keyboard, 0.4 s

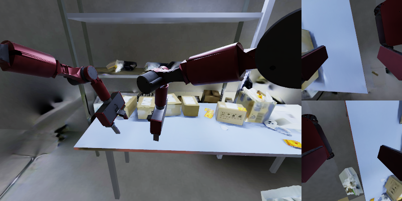R 36 397 493, -1 98 21, 24 -20 95, 92. L -148 400 545, 30 94 13, -25 21 -94, 91. Base. Head 0 26. Camera 572, 0 44 90, 100 0 0

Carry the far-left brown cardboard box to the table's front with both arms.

R> x1 B 18 7 0.0
